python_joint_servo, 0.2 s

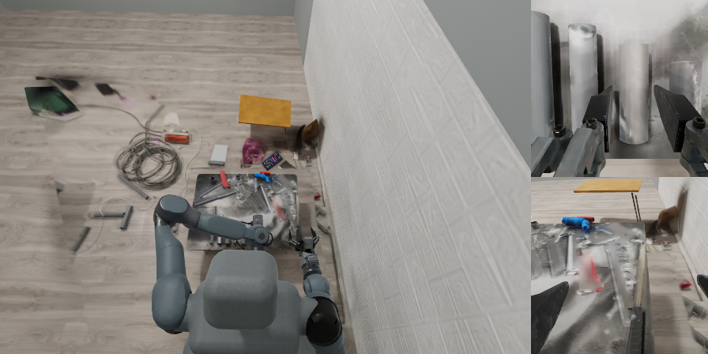R joints -102 70 30 127 15 -12 2, 409 -211 119, 94 14 -32, 15 -99 -1, 101. L joints -19 -72 85 -106 -147 -14 -69, 401 -13 20, 33 1 -94, 5 -100 0, 34. Camera -81 -47 1403, 51 1 -86, 3 -100 1
right.servo_j([-1.787, 1.226, 0.521, 2.216, 0.270, -0.218, 0.043])
right.gripper.move(0.101)
left.servo_j([-0.327, -1.251, 1.488, -1.855, -2.562, -0.241, -1.203])
left.gripper.move(0.034)

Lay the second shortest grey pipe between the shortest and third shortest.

left.servo_j([-0.328, -1.250, 1.487, -1.855, -2.561, -0.238, -1.204])
left.gripper.move(0.036)
